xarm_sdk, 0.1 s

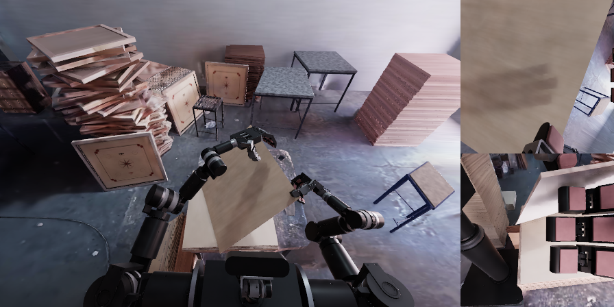R 445 -239 487, 35 94 5, 39 -9 -92, 8, tips -21 93 161, -26 103 133, -39 117 105, -36 137 82. L 626 -78 585, -41 -89 -19, -84 29 46, 109, tips -30 -94 161, 34 -209 206, 30 -235 181, 28 -252 149. Camera -63 69 1344, 67 2 -74, 4 -100 1
right.set_servo_cartesian([444.9, -239.1, 486.7, -86.8, -23.4, -21.5])
right.set_gripper_position(56)
right.move_thumb(-20.6, 92.6, 160.9)
right.move_index(-25.9, 102.6, 132.6)
right.move_middle(-38.5, 116.7, 104.7)
right.move_ring(-36.0, 137.4, 81.7)
left.set_servo_cartesian([625.9, -78.0, 585.4, 112.3, -59.9, -44.1])
left.set_gripper_position(760)
left.move_thumb(-29.9, -94.3, 160.9)
left.move_index(34.3, -208.9, 206.4)
left.move_middle(30.1, -234.6, 181.2)
left.move_ring(28.4, -252.4, 149.4)

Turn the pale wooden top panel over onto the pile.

right.set_servo_cartesian([429.0, -261.3, 437.7, -92.1, -18.7, -17.1])
right.set_gripper_position(53)
right.move_thumb(-20.1, 93.0, 160.3)
right.move_index(-26.8, 102.6, 132.6)
right.move_middle(-38.7, 117.0, 104.9)
right.move_ring(-35.9, 137.6, 81.9)
left.set_servo_cartesian([649.5, -11.2, 582.7, 112.7, -63.2, -42.6])
left.set_gripper_position(698)
left.move_thumb(-29.3, -94.7, 160.4)
left.move_index(20.1, -200.8, 201.3)
left.move_middle(15.6, -226.2, 176.6)
left.move_ring(14.3, -243.7, 145.2)
